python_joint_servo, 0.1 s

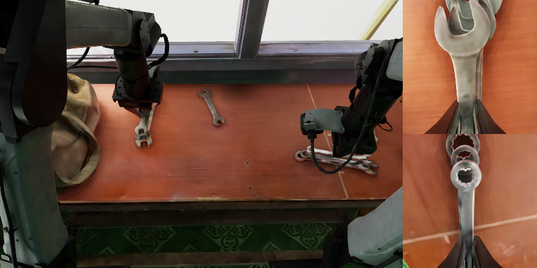R joints -17 92 55 -53 1 -94, 249 -309 42, 0 -1 -100, 97 -23 0, 8. L joints -17 116 84 -54 -1 -11, 376 123 35, 7 0 -100, -9 -100 -1, 13. Camera -84 11 554, 60 -4 -80, -4 -100 2
right.servo_j([-0.303, 1.604, 0.966, -0.932, 0.010, -1.644])
right.gripper.move(0.008)
left.servo_j([-0.288, 2.017, 1.464, -0.946, -0.020, -0.198])
left.gripper.move(0.013)

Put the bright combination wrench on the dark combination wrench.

right.servo_j([-0.313, 1.611, 0.952, -0.926, -0.002, -1.651])
right.gripper.move(0.000)
left.servo_j([-0.300, 1.988, 1.450, -0.942, -0.015, -0.191])
left.gripper.move(0.000)
